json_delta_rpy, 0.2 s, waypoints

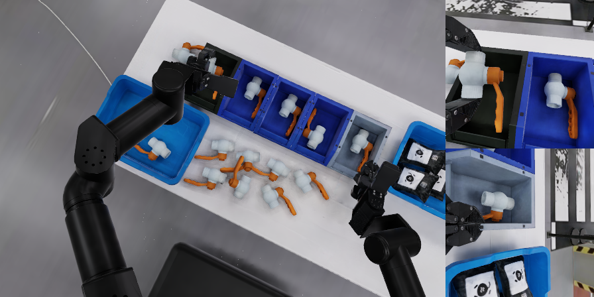R 593 -172 65, 71 1 -71, 1 -100 0, 3. L 639 387 97, 49 1 -87, -86 -13 -49, 73. Camera 210 125 1410, 17 8 -98, 45 -89 0

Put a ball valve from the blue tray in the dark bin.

{"right": {"position": {"x": -0.1, "y": 0.1, "z": 0.0}, "rotation": {"roll": -0.1, "pitch": 0.1, "yaw": -0.1}, "grip": 0.00}, "left": {"position": {"x": 7.5, "y": -0.7, "z": -14.9}, "rotation": {"roll": 0.3, "pitch": -0.5, "yaw": -0.4}, "grip": 0.30}}
